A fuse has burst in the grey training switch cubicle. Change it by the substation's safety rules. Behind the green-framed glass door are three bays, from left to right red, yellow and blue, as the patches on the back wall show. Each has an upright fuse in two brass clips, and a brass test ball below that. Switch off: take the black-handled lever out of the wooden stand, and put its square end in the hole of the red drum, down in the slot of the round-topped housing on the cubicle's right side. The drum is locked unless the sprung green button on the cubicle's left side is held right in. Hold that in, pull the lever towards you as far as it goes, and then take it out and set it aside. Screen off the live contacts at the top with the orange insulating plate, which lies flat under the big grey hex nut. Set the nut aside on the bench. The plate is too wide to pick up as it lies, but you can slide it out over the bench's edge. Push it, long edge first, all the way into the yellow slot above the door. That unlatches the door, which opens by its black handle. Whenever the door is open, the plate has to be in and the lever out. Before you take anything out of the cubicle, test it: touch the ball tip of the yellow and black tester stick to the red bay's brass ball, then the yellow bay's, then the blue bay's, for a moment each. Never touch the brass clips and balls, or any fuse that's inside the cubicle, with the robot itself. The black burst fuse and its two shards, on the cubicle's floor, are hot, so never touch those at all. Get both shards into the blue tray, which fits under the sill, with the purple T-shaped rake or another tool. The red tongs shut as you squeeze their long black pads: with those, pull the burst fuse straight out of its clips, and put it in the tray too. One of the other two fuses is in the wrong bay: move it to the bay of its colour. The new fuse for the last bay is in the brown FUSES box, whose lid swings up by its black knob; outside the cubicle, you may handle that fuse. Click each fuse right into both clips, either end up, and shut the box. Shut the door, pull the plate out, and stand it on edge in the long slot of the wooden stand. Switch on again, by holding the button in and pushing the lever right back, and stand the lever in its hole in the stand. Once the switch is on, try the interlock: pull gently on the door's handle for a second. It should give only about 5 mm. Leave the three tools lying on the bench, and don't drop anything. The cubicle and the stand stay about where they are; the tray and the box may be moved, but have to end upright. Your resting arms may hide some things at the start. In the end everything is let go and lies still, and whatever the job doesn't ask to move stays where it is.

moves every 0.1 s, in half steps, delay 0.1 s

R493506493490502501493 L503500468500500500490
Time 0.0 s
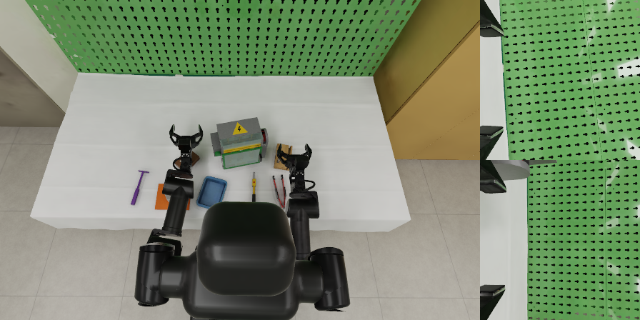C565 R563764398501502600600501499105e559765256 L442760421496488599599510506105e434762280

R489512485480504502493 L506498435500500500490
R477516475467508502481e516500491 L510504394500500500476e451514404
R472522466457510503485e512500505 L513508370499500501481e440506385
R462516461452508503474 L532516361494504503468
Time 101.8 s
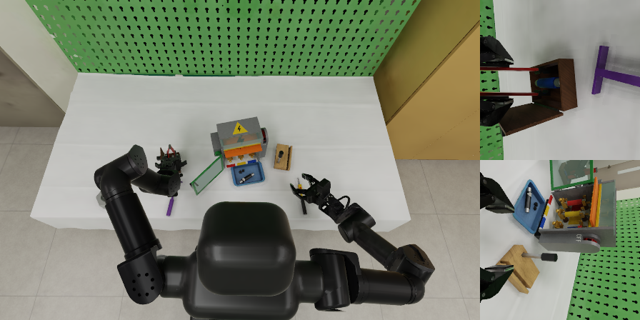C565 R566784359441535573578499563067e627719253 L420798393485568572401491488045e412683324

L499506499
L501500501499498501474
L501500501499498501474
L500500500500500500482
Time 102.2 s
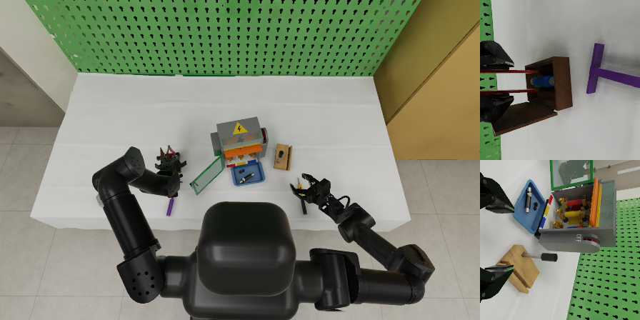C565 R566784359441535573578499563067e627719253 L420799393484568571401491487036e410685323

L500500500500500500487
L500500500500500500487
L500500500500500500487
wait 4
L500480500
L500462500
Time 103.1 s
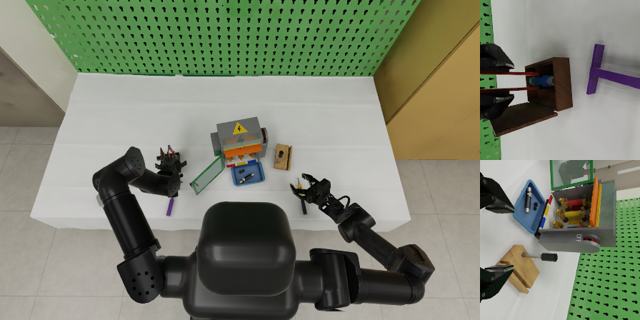C565 R566784359441535573578499563067e627719253 L420799393484569571401491487034e410684322

L500446503e463466474
L500440503e452468465
L503420500503494495490
L509400498503494492490
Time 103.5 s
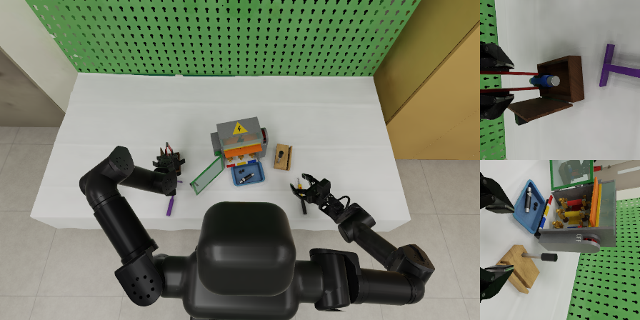C565 R566784359441535573578499563067e627719253 L420790392483569570401490486034e403678317

L520400471506480476490e427460428
L527408443506464462490e404494408
L542414422506456449490
L547406418509452447490
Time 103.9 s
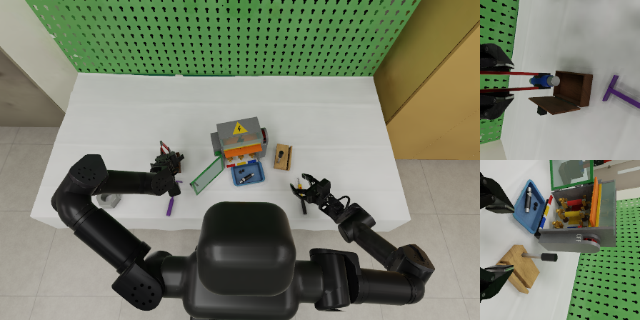C565 R566784359441535573578499563067e627719253 L423772383483571568406508468034e390673304

L560410420509452438490
L571416423508456431490e439568415
L589432447508466423490e458574438
L604452466508472413490
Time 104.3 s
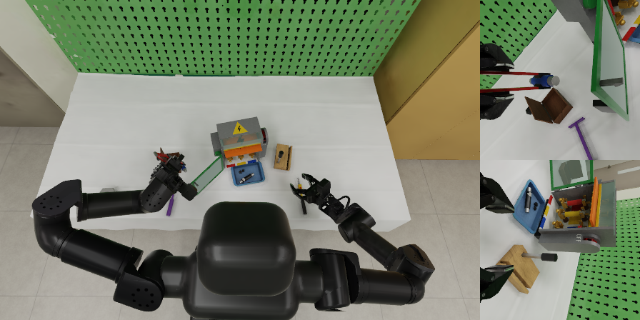C565 R566784359441535573578499563067e627719253 L435756368493574567435547441034e378680288

L609464478508476413490
L610464479510480416490
L616476479507476415490
L620488478505470412490
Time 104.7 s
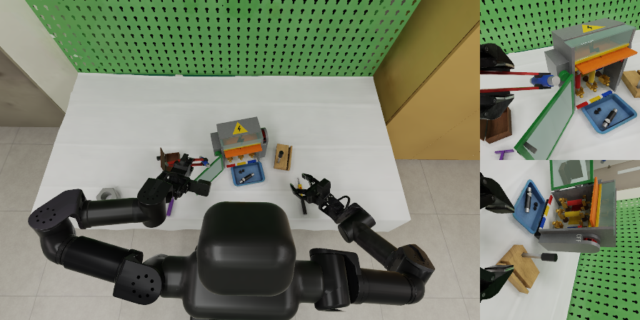C565 R566784359441535573578499563067e627719253 L455749363523565572484576437034e376690286

L637510476498460408490e540572569
L650528476491452400490e557600578
L659544470486446394490e570630575
L659558468479442393490e584656561
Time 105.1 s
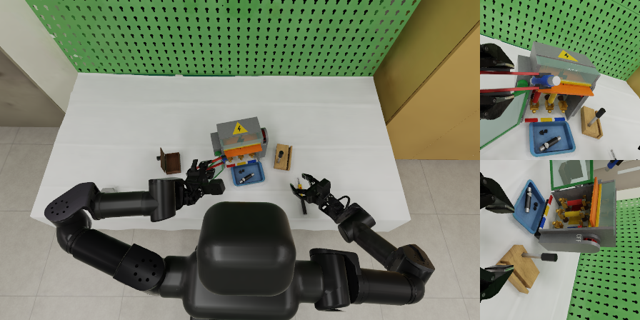C565 R566784359441535573578499563067e627719253 L477749361538548579533573440034e382701295

L650572467473442398490e600674542
L638582462472452412490e611674513
L605588476463458444490
L578590494452458468490
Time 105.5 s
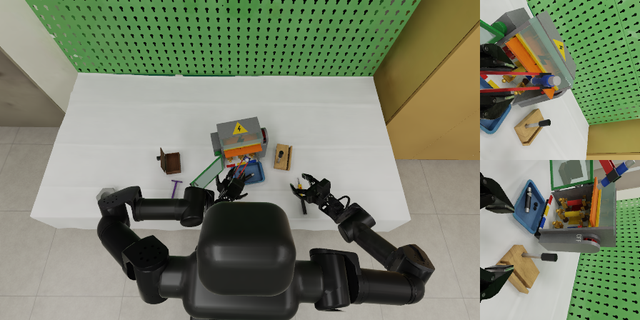C565 R566784359441535573578499563067e627719253 L504761357533537587587525457034e401728303

L557572519453460483490
L543568524451464493490
L535554539456464496490
L536546549465466497490e596526511
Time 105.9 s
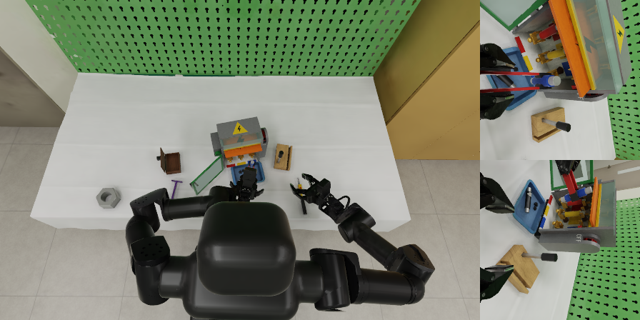C565 R566784359441535573578499563067e627719253 L514777359514564576598504479034e421742306

L532528557482470498490e586518509
L528516555493474498490
L517506533499484499490
L506496513
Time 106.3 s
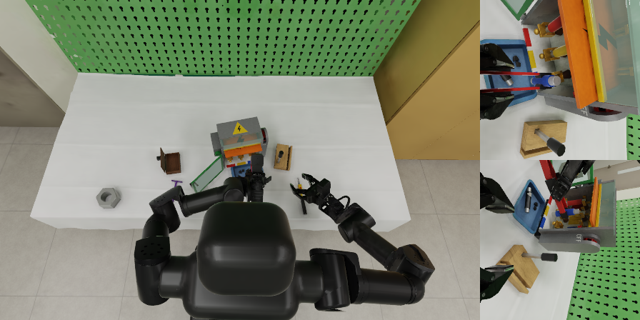C565 R566784359441535573578499563067e627719253 L519784369501573568600501498034e436745308

L501494504
L501496504
L500496503
L500494503
L500496503
L501496501
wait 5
L498500513497504500490
L497500524494506500490
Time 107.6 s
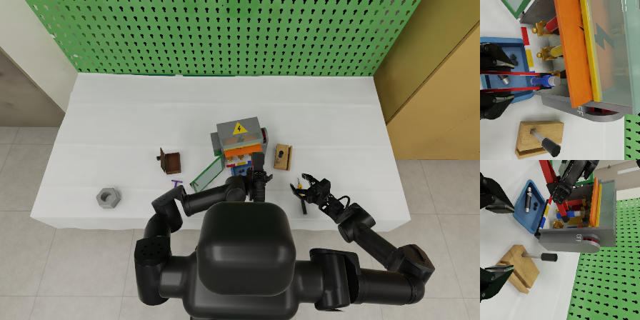C565 R566784359441535573578499563067e627719253 L520783370500573568600500499034e438745309

L490498531
L490500528
L492504524
L492504524e496480517
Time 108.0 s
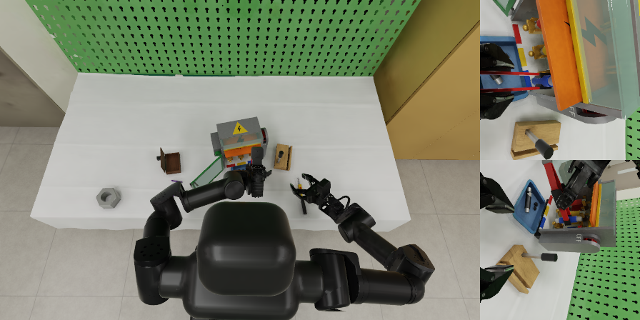C565 R566784359441535573578499563067e627719253 L519783375502574567600500497034e437742311

L493506522e496480517
L492506524
L492508518
L493508517
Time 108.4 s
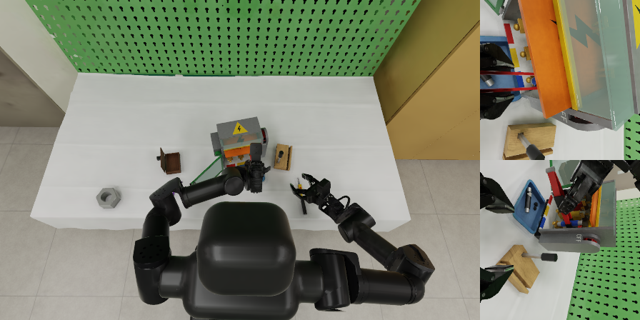C565 R566784359441535573578499563067e627719253 L519783380502574567600500498034e437740313

L495506515
L495504518
L496502517
L496500520e499482514
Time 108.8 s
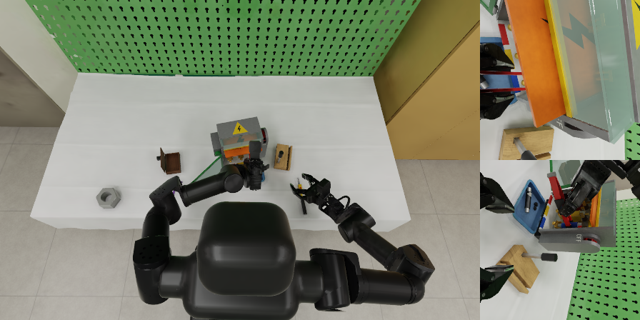C565 R566784359441535573578499563067e627719253 L517784383501574567600500497034e437738314

L498500513e498484513
L498500507
hold
hold
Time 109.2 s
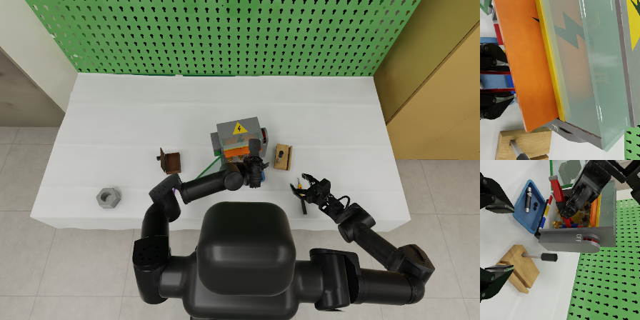C565 R566784359441535573578499563067e627719253 L517784384501574567600501498034e437737316

hold
L500500503500500500514
L500500503500500500510
L499502501500500500507
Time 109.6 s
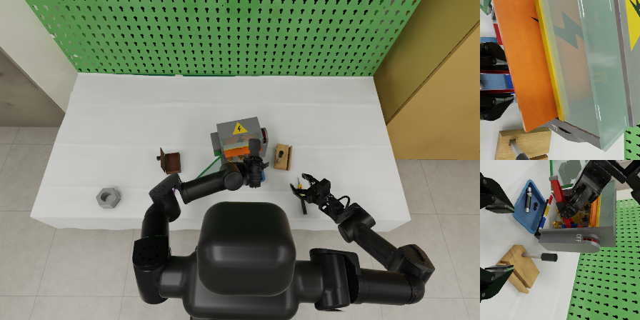C565 R566784359441535573578499563067e627719253 L517784385501574567600500497040e437736316

L499504499
hold
hold
L500502479
L501502459
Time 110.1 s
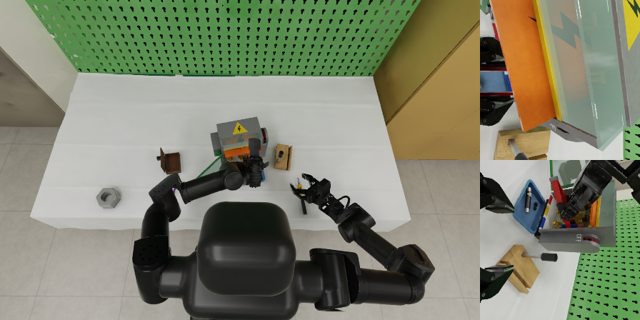C565 R566784359441535573578499563067e627719253 L517783385501574567600500498044e437737316

L507504442
L508504437
L495500410499516499500
L482496390499530499500
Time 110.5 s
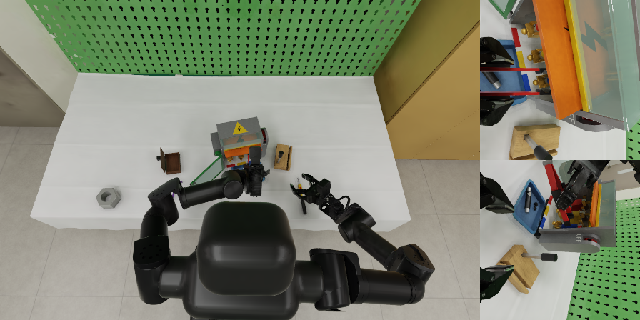C565 R566784359441535573578499563067e627719253 L518783373503574567600500496044e433739312

L435524413499532501500
L401552444499528501500
L372568462498522504500
L373570461498522504500
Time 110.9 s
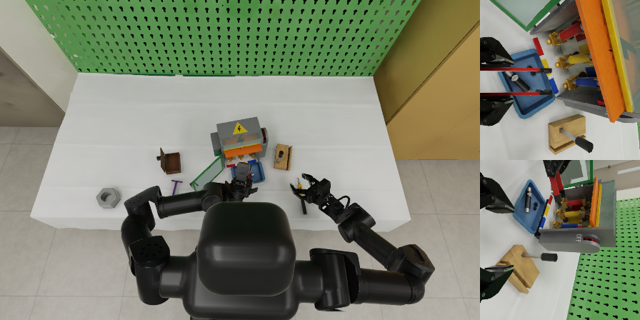C565 R566784359441535573578499563067e627719253 L505789359518574565597499475045e412738304

L380576462500520503500
L389584463498518504500
L429590472497510503500
L468590486
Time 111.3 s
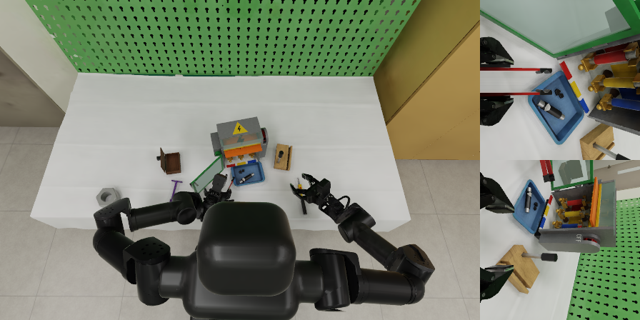C565 R566784359441535573578499563067e627719253 L484803353526573563592500461045e394732293

L493566490
L500542492
L503518497499500501523
L502508496499500501523
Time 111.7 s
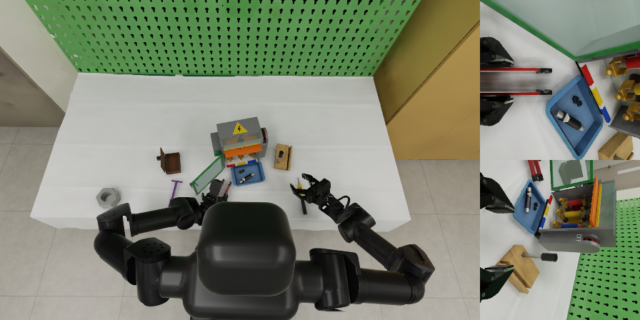C565 R566784359441535573578499563067e627719253 L481815352526574562592501460048e394735290

L502502496500500500516
L500500497500500500505
hold
hold
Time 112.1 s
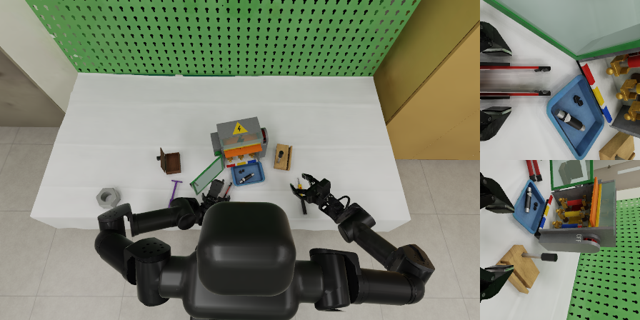C565 R566784359441535573578499563067e627719253 L481815352526574562592501461067e394735290

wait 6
L495472488
L490442480
L462414475507504496486
L432402475516508491486
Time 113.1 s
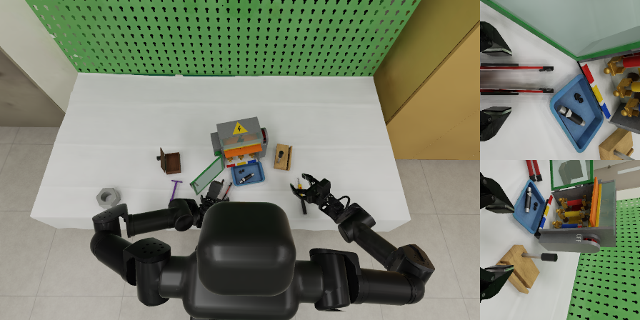C565 R566784359441535573578499563067e627719253 L480808347527574561591500460066e390730287

L398420470520510490468
L380440465523512490475
L369452462523514490463
L369454462522514488474
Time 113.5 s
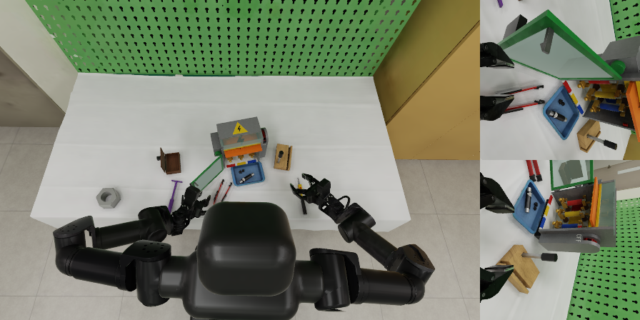C565 R566784359441535573578499563067e627719253 L461791342540560569587499451031e375711273

L400460496516534491474
L435468529513554494486
L473460578515566492495
L497464599512574495500
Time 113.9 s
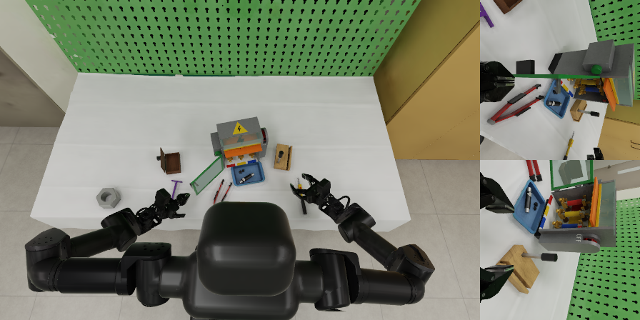C565 R566784359441535573578499563067e627719253 L447784341567548557566497425000e371698264

L510462604512568495500
L513464596512560495500
L525476558509540495500
L535482530507524496500
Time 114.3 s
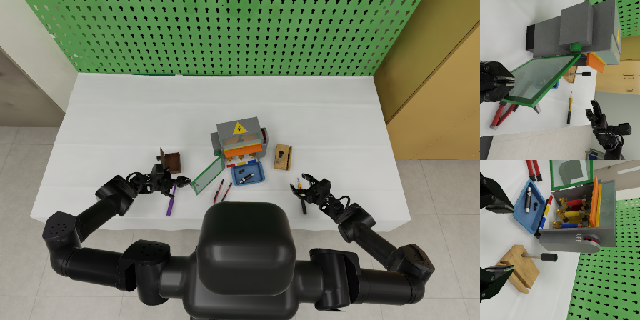C565 R566784359441535573578499563067e627719253 L449778356588543521524498403000e374708276

L551490481504506499500
L562492458503490500500e487490471
L577498436500482500500
L587500435499476499500
